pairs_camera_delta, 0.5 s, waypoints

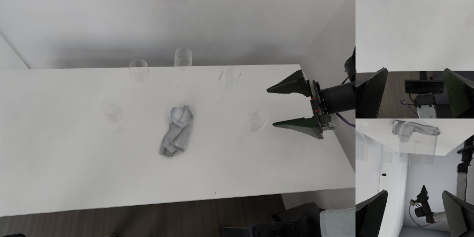R 234 -28 464, -75 23 62, -5 91 -41, 87. L -381 -54 314, -7 3 100, 100 -4 7, 87. Camera 563, 4 -48 -88

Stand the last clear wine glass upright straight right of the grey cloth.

R: position x=-5 y=+4 z=-7 rotation rx=-2.8 ry=-2.5 rz=+1.6 grip=+1 | L: position x=+0 y=+0 z=+0
